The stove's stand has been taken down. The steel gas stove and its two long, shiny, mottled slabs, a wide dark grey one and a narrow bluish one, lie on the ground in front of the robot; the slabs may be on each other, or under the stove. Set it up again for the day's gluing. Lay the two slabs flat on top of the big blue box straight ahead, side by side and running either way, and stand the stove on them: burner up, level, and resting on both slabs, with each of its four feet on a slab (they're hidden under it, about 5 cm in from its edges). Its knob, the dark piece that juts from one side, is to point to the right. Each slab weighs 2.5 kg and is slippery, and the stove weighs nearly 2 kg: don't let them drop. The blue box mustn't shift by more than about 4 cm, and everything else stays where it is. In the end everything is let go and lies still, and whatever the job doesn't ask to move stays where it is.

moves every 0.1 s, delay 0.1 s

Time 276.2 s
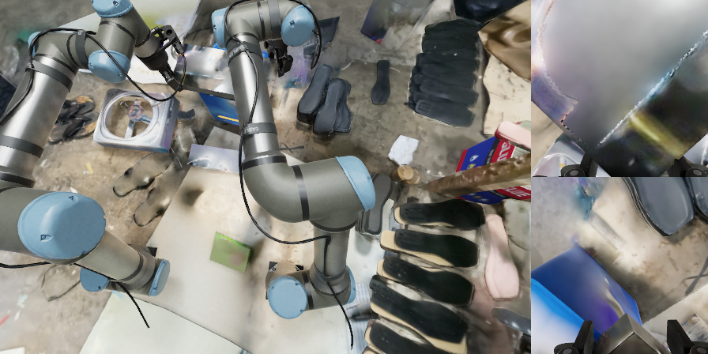C576 R499674387492600494550499413064 L410676378507600504550499414059

R498500511 L507499511
R498502510 L507502510
R497504509 L506503509
R496503506 L506502506
R496503504 L506501505
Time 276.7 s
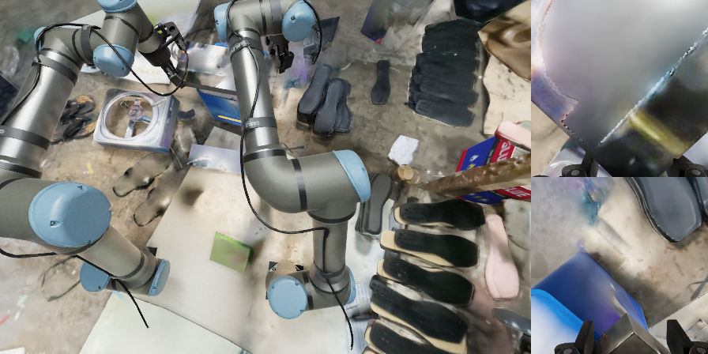C576 R499676391492600494550499413063 L410678382507600503550499414058

R496504504 L506502504
R496505503 L506503504
R496506502 L505503502
R496506501 L505504501
R495505501 L505504501
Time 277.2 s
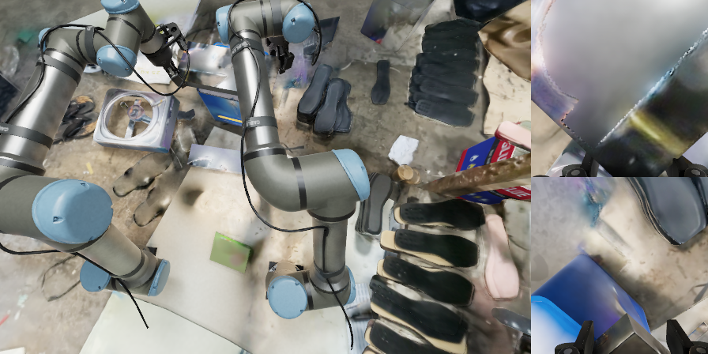C576 R500678392492600494550499413063 L411680383508600504550499414058

R495503501 L505503501
R495503501 L505502501
R495503501 L505502500
R495503501 L505502500
R495502501 L505502500
